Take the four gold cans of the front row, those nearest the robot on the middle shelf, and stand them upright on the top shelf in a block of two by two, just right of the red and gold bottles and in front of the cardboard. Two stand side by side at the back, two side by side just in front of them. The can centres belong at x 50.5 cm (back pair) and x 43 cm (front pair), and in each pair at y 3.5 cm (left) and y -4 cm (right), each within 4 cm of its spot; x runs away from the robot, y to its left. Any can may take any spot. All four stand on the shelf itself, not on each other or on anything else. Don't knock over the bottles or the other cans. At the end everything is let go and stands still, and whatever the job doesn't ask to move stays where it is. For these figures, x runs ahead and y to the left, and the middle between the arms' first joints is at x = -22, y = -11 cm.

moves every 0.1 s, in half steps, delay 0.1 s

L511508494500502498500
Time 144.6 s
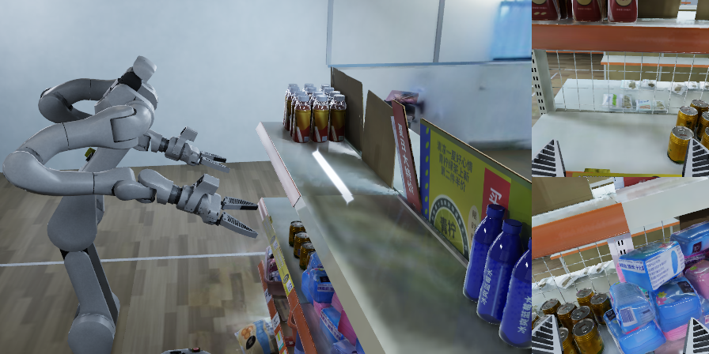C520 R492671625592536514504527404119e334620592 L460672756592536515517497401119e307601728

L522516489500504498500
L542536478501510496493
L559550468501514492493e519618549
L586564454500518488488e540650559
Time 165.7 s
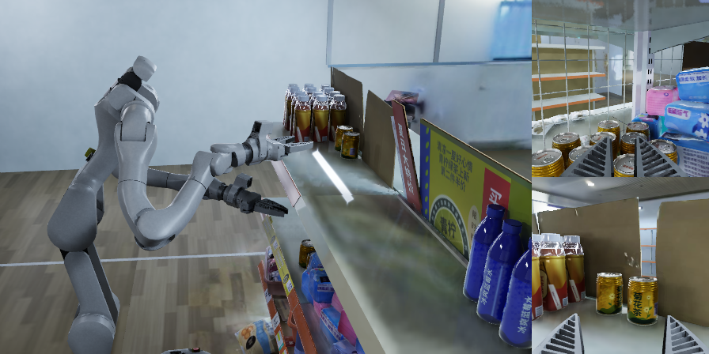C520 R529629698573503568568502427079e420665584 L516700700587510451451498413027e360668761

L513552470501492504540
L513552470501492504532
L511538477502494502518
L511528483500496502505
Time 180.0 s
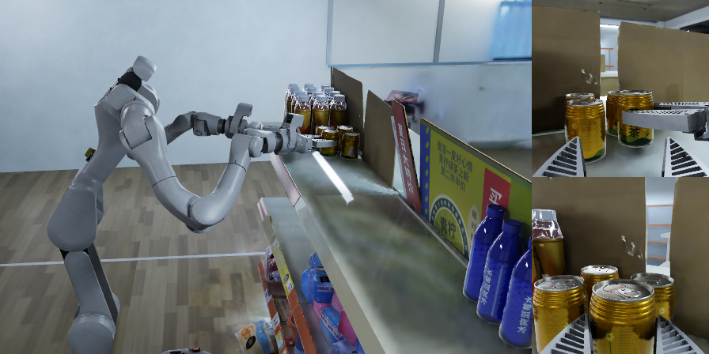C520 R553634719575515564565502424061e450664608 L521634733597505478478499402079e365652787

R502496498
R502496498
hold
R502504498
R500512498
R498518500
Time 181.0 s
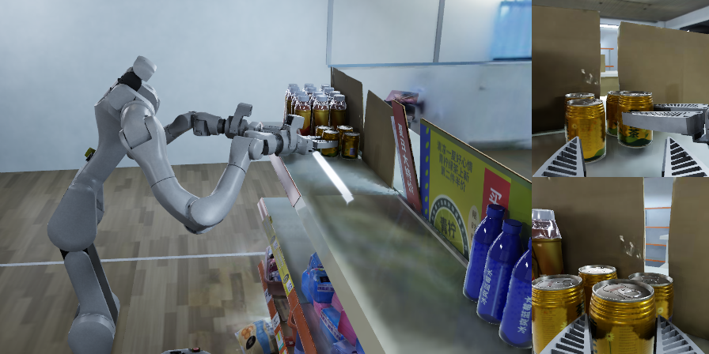C520 R554635719575514564564502424061e449664607 L521634733597505478478499402079e365652787

R496512499
R496512499
R498510502
R498508502500500502520
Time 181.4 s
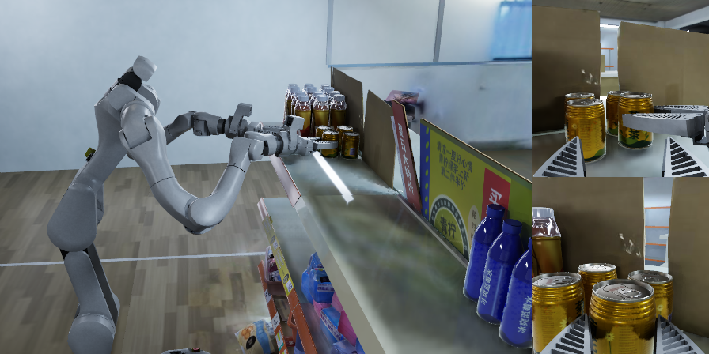C520 R554636719575514564564502424061e448664607 L521634733597505478478499402079e365652787

R498506500500500500520
R498504500500500500518
R498506500
R498504502
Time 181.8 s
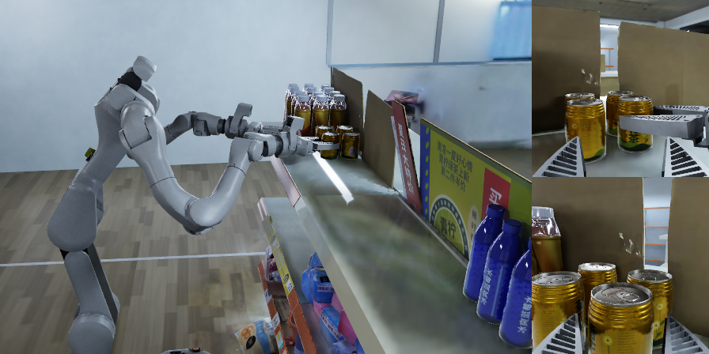C520 R554636718576514564564502423078e448665607 L521634733597505478478499402079e365652787

R498504502
R498504502
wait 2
R489498492
R480498485
R453494463
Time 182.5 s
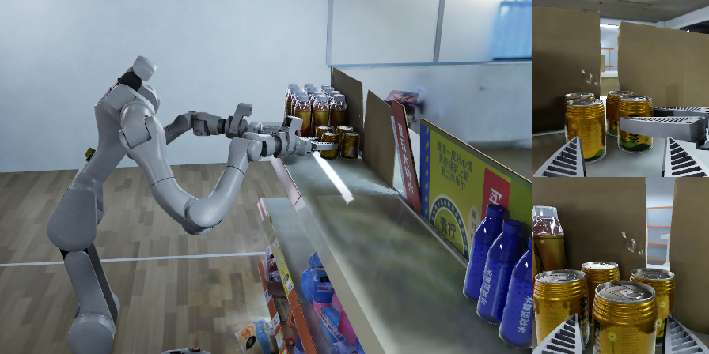C520 R552636718575514564565502424078e446665606 L521634733597505478478499402079e365652787

R429492445
R430498455502496498500
R440506471505492495500
R458504482505494495500
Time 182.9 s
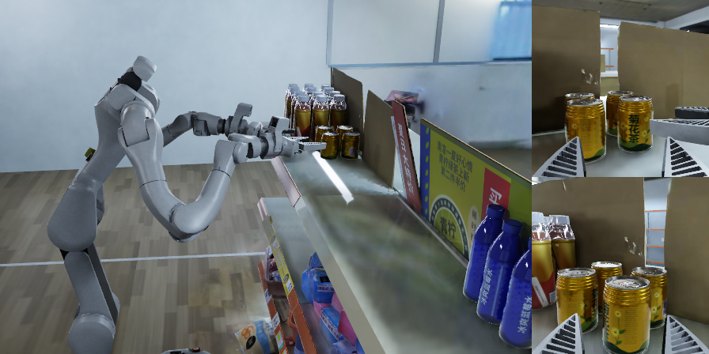C520 R540634710574512566566502425078e439666597 L521634733597505478478499402079e365652787

R474504486
R491498493
R499496496
R503494496
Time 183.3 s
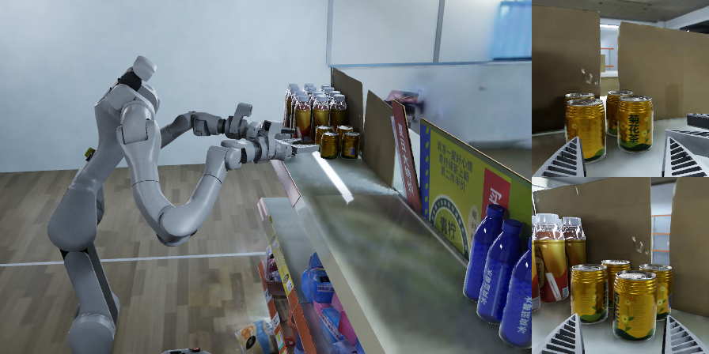C520 R535635708573510568568502427078e432666591 L521634733597505478478499402079e365652787

R505494495
R505494495
R505494495
R503496496
hold
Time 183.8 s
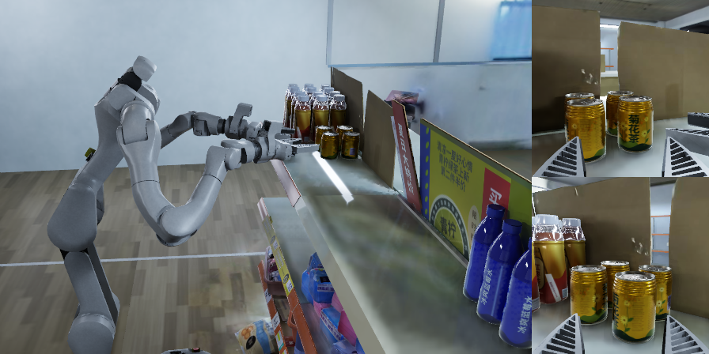C520 R535634708573510568568502427078e432666591 L521634733597505478478499402079e365652787

hold
hold
hold
hold
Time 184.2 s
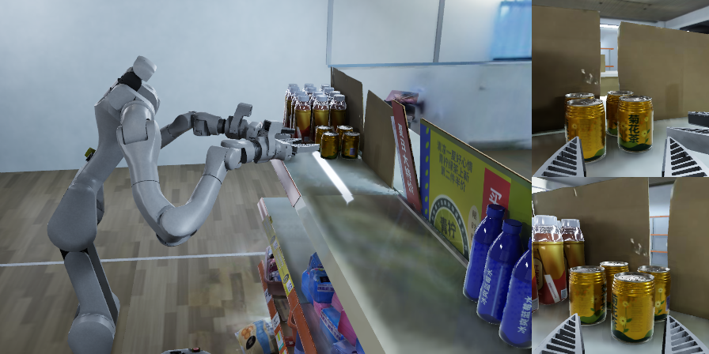C520 R535634708573510568568502426078e432666591 L521634733597505478478499402079e365652787

hold
hold
hold
hold
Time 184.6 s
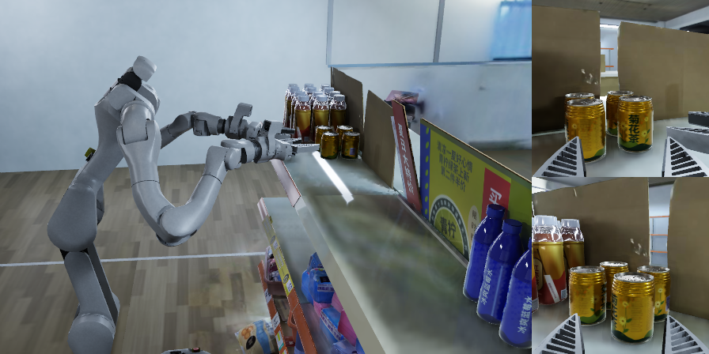C520 R535634708573510568568502426078e432666591 L521634733597505478478499402079e365652787

hold
hold
hold
hold
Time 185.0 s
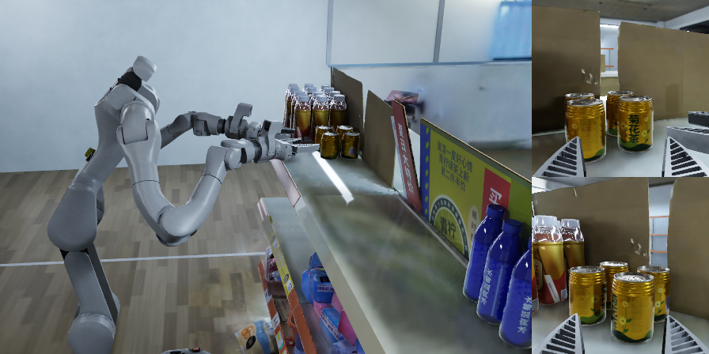C520 R535634708573510568568502426078e432666591 L521634733597505478478499402079e365652787

done
